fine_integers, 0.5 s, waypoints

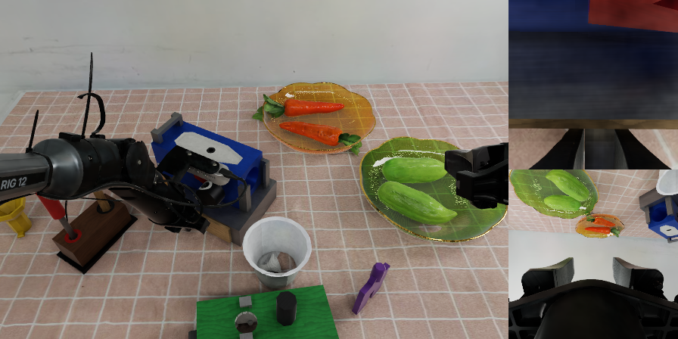R 277 -205 270, 84 13 -53, -15 99 0, 51. L 387 149 26, 29 -18 -94, -52 -85 0, 14. Camera 13 19 529, 70 1 -71, -1 -100 -3
27744,-20464,27039,-1597,21255,946,5116,38717,14939,2615,28910,-8095,5152,1404

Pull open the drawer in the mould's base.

27744,-20458,27030,-1538,21311,971,5210,36182,16643,2515,28898,-8113,5197,0
